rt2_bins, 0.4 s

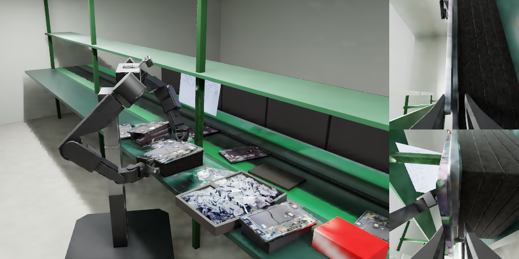R 99 -128 82, 63 78 2, 5 -2 -100, 21. L 254 89 87, -27 -96 -1, 5 0 -100, 21. Camera 95 -1756 842, 13 93 -34, 99 -13 0

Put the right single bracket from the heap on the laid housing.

0 119 115 133 113 141 126 173 133 141 136 146 122 128 172
